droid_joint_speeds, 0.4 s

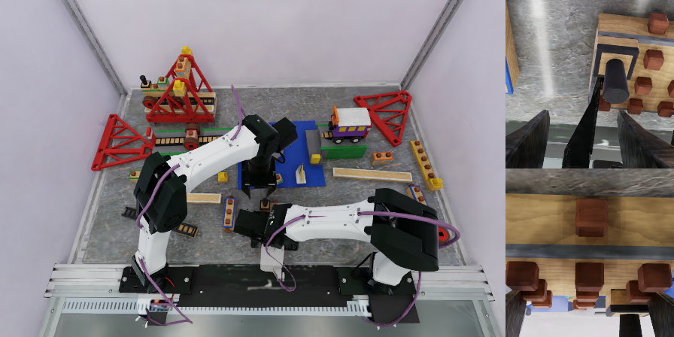R joints 73 100 57 -43 20 -104, 174 -34 43, 34 -2 -94, 6 100 0, 77. L joints -49 117 103 -77 -4 -51, 224 17 110, 3 6 -100, 2 -100 -5, 43. Camera -110 4 850, 49 3 -87, 1 -100 -3

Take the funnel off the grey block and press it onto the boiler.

[0.00, 0.00, 0.00, 0.00, 0.00, 0.00, 0.26, -0.03, 0.03, -0.06, 0.10, 0.01, 0.04, 0.51]
